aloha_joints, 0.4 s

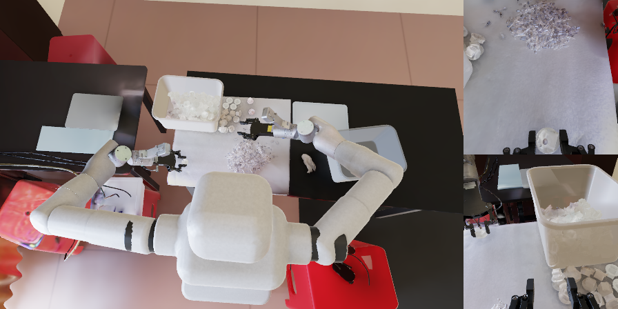R joints 73 44 -111 -81 68 -19 33, 442 -26 129, 16 92 -35, 99 -17 0, 39. L joints -23 75 62 -93 -40 -15 -47, 314 218 40, 14 -81 -57, -99 -16 -1, 28. Camera -20 12 1219, 30 0 -95, 5 -100 2
[-0.395, 1.317, 1.074, -1.616, -0.695, -0.266, -0.821, 0.40, 1.269, 0.769, -1.942, -1.415, 1.195, -0.326, 0.567, 0.56]

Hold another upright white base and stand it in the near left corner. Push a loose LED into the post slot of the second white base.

[-0.381, 1.277, 1.087, -1.577, -0.672, -0.277, -0.798, 0.17, 1.249, 0.748, -1.889, -1.284, 1.191, -0.230, 0.579, 0.57]
